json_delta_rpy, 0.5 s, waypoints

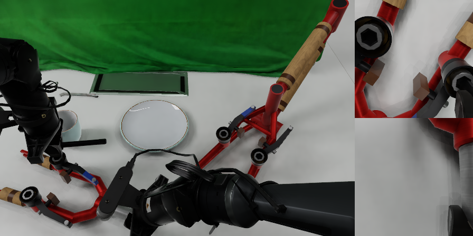R 227 110 13, 16 46 -87, 94 -34 0, 25. L 335 275 93, 0 0 -100, 99 14 0, 10. Camera 33 40 536, 67 -3 -75, 0 -100 3

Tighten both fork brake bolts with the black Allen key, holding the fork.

{"right": {"position": {"x": -0.9, "y": -0.9, "z": -5.1}, "rotation": {"roll": -0.6, "pitch": 0.5, "yaw": 0.0}, "grip": 0.17}, "left": {"position": {"x": -1.4, "y": 0.1, "z": -9.4}, "rotation": {"roll": -0.1, "pitch": 0.3, "yaw": 0.0}, "grip": 0.00}}
